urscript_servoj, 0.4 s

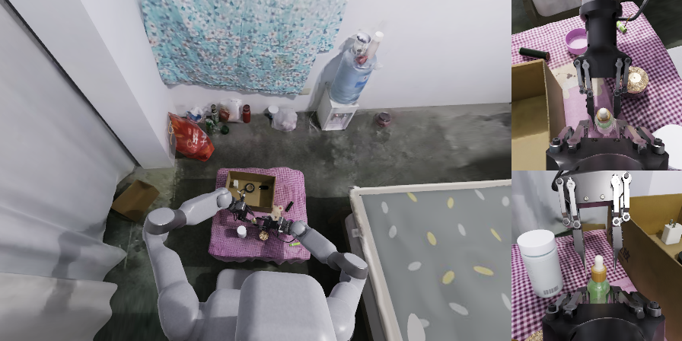R joints -25 60 -50 59 36 13 -29, 467 36 37, 23 83 -50, 97 -26 0, 30. L joints -7 -59 79 -68 -31 -1 42, 471 41 76, -7 -52 -85, -96 26 -8, 36. Camera 78 26 1446, 46 1 -89, 7 -100 2
servoj([-0.4365, 1.0451, -0.8771, 1.0370, 0.6289, 0.2318, -0.4986]) # right
rq_move(167) # right
servoj([-0.1236, -1.0219, 1.3749, -1.1923, -0.5384, -0.0138, 0.7365]) # left
rq_move(151) # left

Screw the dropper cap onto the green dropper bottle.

rq_move(183) # right
servoj([-0.3310, -1.2646, 1.5614, -1.3224, -0.2715, 0.3206, 0.8605]) # left
rq_move(147) # left
